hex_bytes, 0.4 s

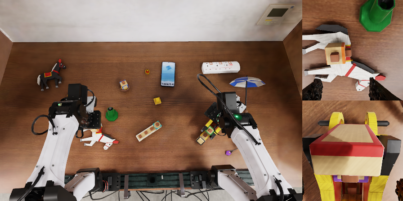R 317 750 239, 29 89 34, 73 3 -68, 91. L -233 735 210, 0 99 13, 100 -1 6, 50. Camera 860, 1 92 39, 100 -1 0

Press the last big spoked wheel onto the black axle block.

80380387A7CB7C8801083800800800800800800767
